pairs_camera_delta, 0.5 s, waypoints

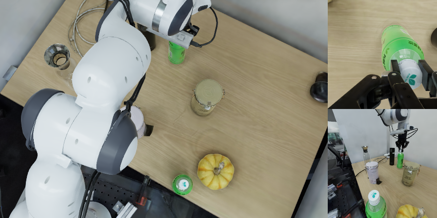R 46 -250 1114, 0 25 97, -89 -44 12, 30. Camera 1230, 0 -24 -97

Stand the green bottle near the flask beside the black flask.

position x=+0 y=+2 z=+16 rotation rx=+0.2 ry=-0.2 rz=+0.0 grip=-29
